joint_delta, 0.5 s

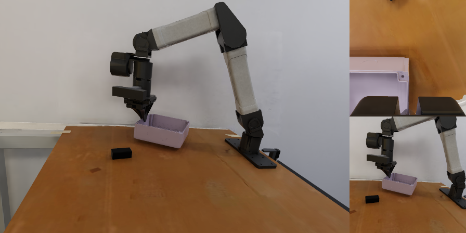R joints -17 116 90 -66 0 -77, 335 -151 55, -3 1 -100, 87 -50 -3, 1. Camera 449 517 271, -30 -91 -28, -95 27 14

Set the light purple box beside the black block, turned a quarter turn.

R500494502496500499499
